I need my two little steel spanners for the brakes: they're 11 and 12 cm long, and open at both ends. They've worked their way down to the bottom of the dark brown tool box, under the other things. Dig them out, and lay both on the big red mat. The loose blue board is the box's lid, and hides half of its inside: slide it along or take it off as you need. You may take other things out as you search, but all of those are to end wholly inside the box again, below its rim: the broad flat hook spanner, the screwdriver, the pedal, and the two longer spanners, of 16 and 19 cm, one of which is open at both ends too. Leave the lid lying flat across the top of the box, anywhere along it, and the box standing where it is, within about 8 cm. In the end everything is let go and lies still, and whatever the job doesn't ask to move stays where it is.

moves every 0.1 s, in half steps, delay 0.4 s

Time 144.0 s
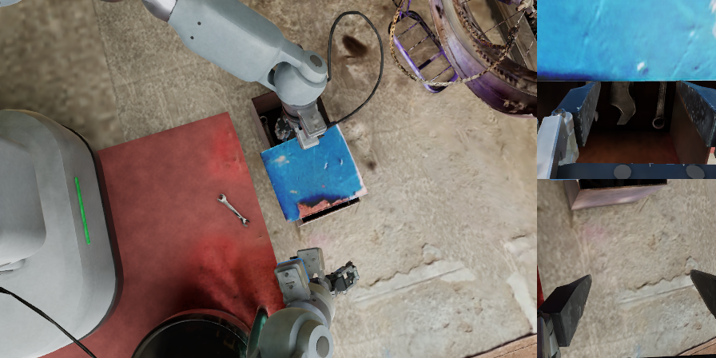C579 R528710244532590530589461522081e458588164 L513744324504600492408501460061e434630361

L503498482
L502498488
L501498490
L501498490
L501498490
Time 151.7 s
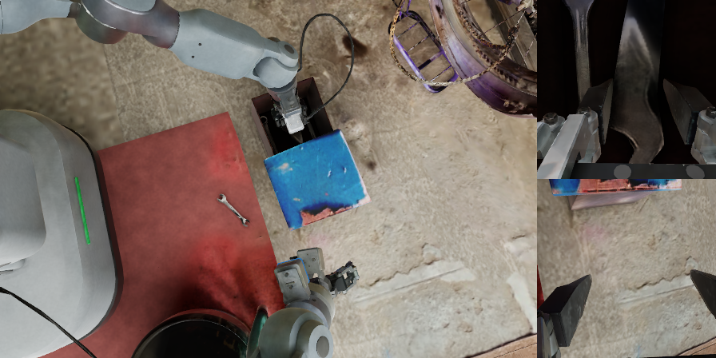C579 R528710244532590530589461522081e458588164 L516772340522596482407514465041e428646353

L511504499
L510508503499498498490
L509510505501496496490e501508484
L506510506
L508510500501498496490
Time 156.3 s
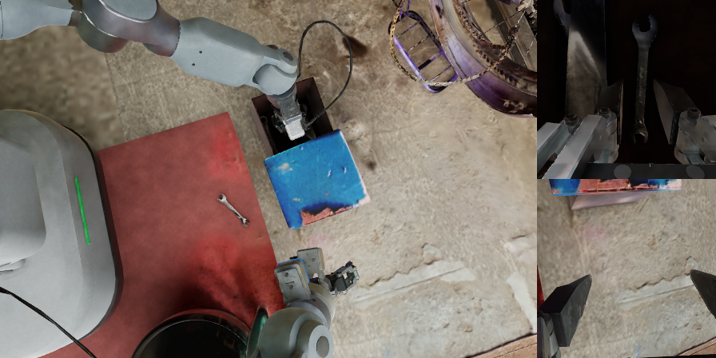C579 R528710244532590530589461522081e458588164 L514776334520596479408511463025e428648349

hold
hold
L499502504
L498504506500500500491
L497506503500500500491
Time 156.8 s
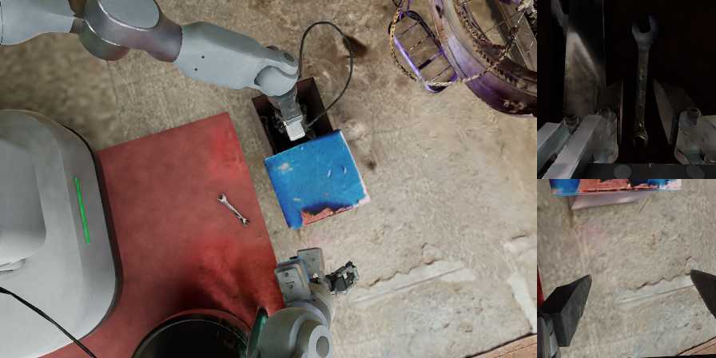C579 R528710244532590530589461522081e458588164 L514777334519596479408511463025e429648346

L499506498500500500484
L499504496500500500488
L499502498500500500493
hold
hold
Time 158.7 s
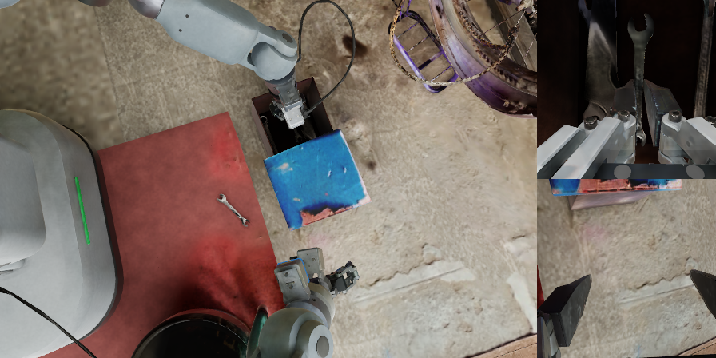C579 R528710244532590530589461522081e458588164 L512757339519596480408510463008e422639371

L447454463496508499500
L433478459498510501500
L433490465498508499500
L433498465498508499500
L428506463499508502500
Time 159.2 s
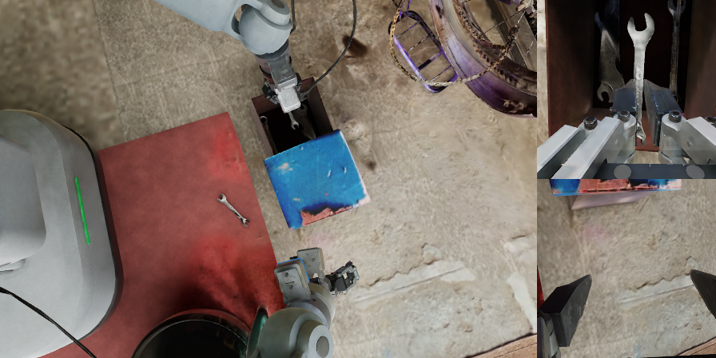C579 R528710244532590530589461522081e458588164 L505736337519596479407510465008e413630386

L457502476
L456500474498506499500
L445500475500506500500
L428504468499506502500
L458502474
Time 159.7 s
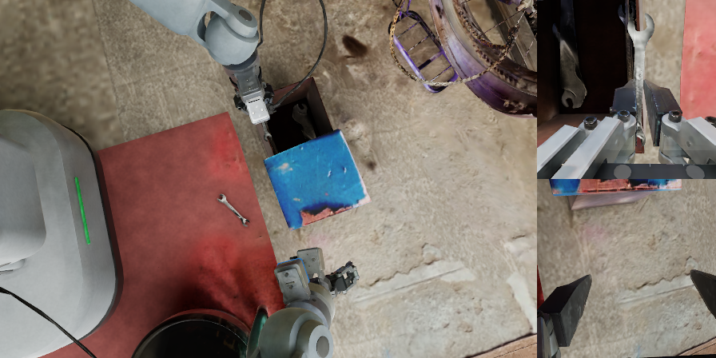C579 R528710244532590530589461522081e458588164 L489736330516596477405509470008e405630392

L456504478500506500500
L447504475500506500500
L426508467499508502500
L455504476
L458514479498504501500
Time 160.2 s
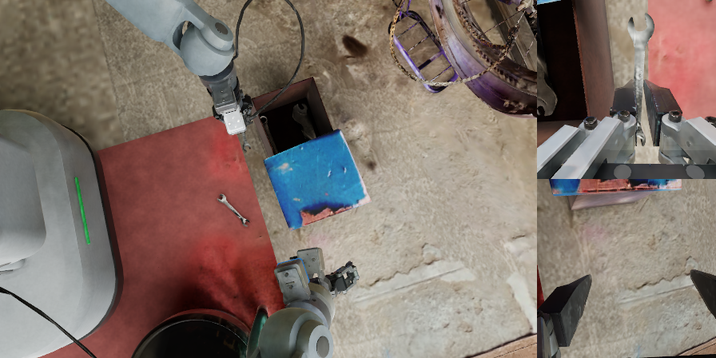C579 R528710244532590530589461522081e458588164 L478737326516596477404509473008e399631395

L455526478498506499500
L437538472499508502500
L451550477
L467562484
L474568488
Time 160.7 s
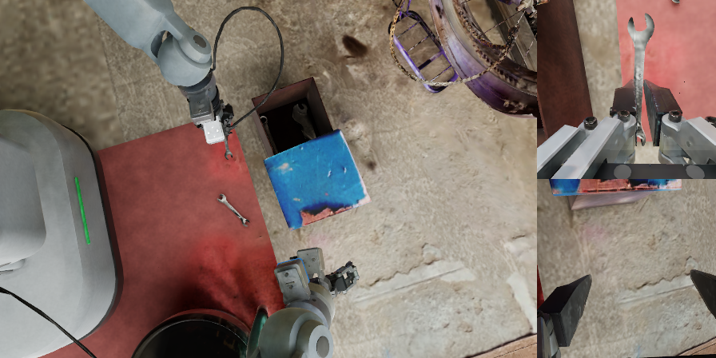C579 R528710244532590530589461522081e458588164 L464741320514596476403508478008e395633396

L481572492
L493574496
L498570499
L499546502
L500538500
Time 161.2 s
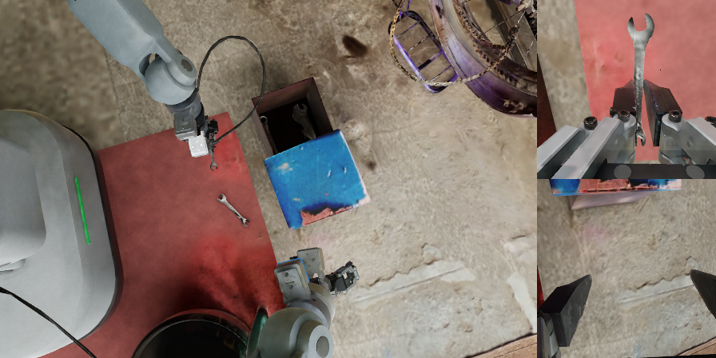C579 R528710244532590530589461522081e458588164 L456756316513596475402508480008e392639393

L505534497
L501534498
L502528501
L502522499
L503518497
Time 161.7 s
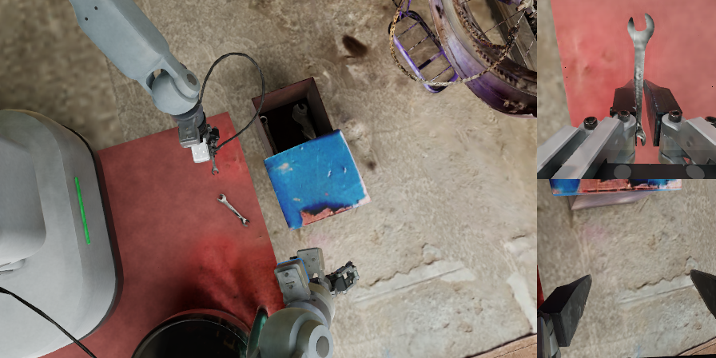C579 R528710244532590530589461522081e458588164 L455769316512596475402507480008e393645389

L502514499
L503512497
L503512497
L501512496
L501510496
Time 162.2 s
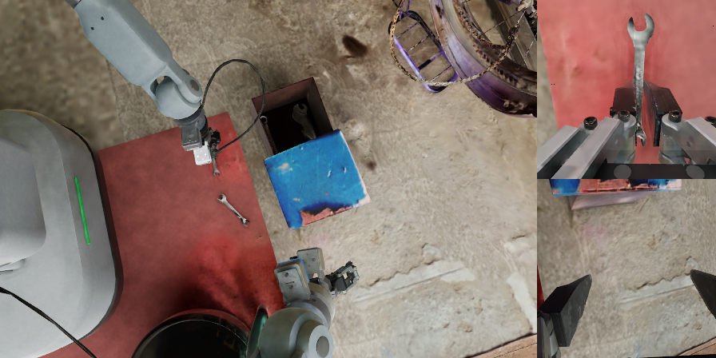C579 R528710244532590530589461522081e458588164 L455774317512596475402507480008e394648386

L503504497500500500518
L504500495500500500518
L503498497500500500514
L503498497
L503498497
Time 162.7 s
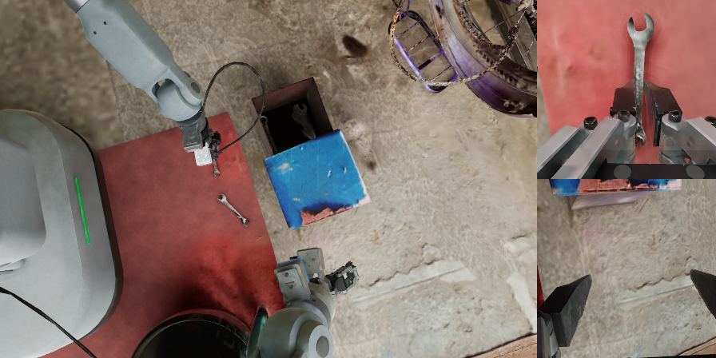C579 R528710244532590530589461522081e458588164 L455777317512596476402507480011e394649385

L503498497
L502498499
hold
hold
hold
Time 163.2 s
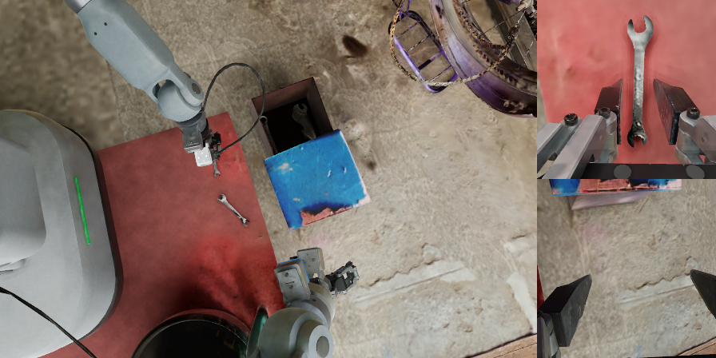C579 R528710244532590530589461522081e458588164 L455777316512596476402507480025e393648386

hold
L498472506497502497500
L495444511495504496500
L494416519494504494500
L495400515492504493500
L494408513494504494500
L498420508494504494500
L498456501495504496500
L500484500
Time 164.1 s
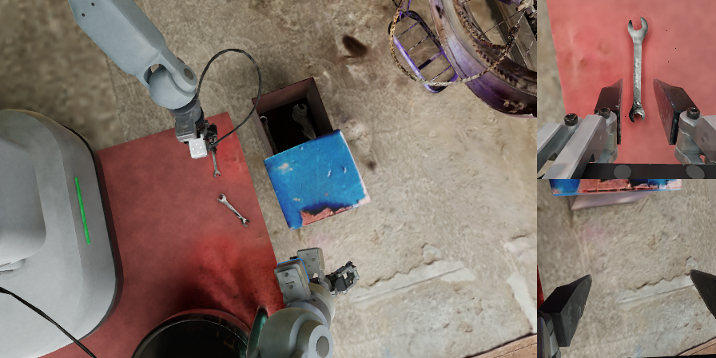C579 R528710244532590530589461522081e458588164 L454763320514595472402509482025e390642392

hold
hold
hold
hold
hold
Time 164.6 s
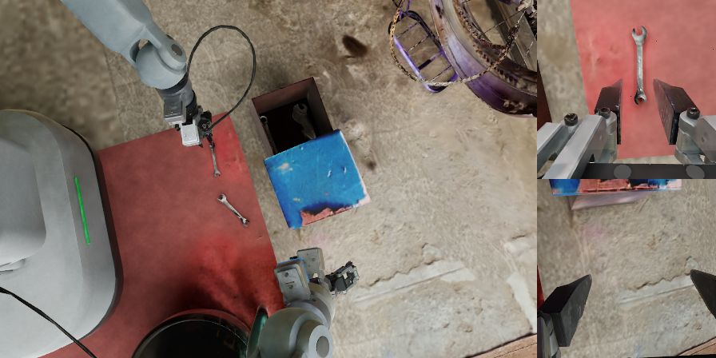C579 R528710244532590530589461522081e458588164 L453753321516594469402511483025e385635398

hold
hold
hold
hold
hold
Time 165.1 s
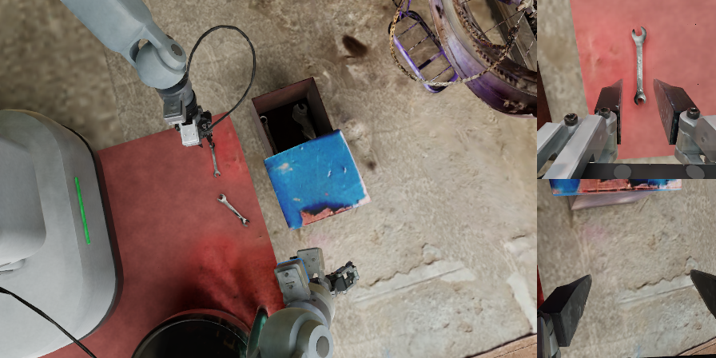C579 R528710244532590530589461522081e458588164 L453753321516594469402511484025e385635398

hold
hold
hold
hold
hold
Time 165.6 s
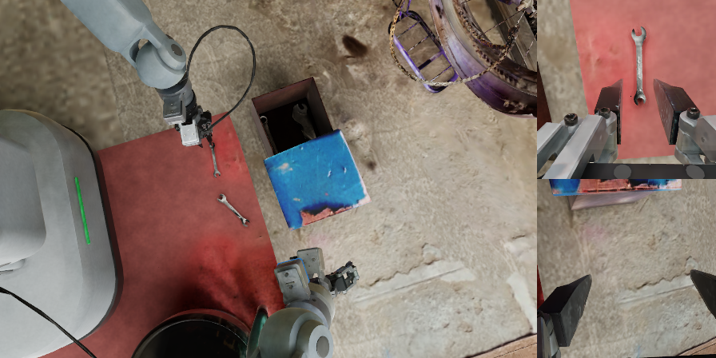C579 R528710244532590530589461522081e458588164 L453753321516594469402511484025e385635398

done
